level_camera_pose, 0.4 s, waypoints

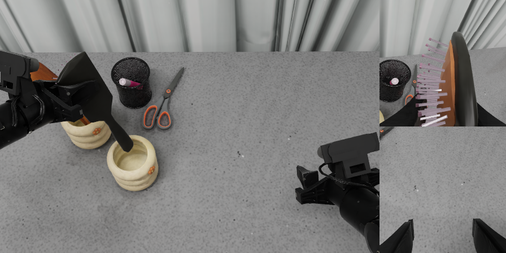R 223 654 270, -21 70 68, 96 3 26, 54. L -186 552 378, 58 40 71, 81 -34 -47, 26. Camera 861, -1 88 48, 100 1 0
R556664317479570568596503526054 L453638345558540571581466453026

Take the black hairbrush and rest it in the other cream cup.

R557665318481571568597501526055 L454638345558540571581465453000
